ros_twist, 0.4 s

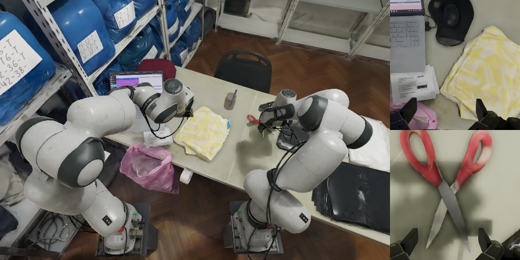R 506 -497 18, 0 0 -100, 30 -95 0, 89. L 456 44 237, 26 0 -97, -1 -100 0, 89. Camera -177 -19 1164, 52 -2 -86, -2 -100 1

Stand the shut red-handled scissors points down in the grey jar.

right_twist: {linear: {x: 0.000, y: 0.000, z: 0.000}, angular: {x: 0.00, y: 0.00, z: 0.00}}
right_gripper: {position: 0.089}
left_twist: {linear: {x: 0.000, y: -0.001, z: 0.001}, angular: {x: 0.00, y: 0.00, z: 0.00}}
left_gripper: {position: 0.089}
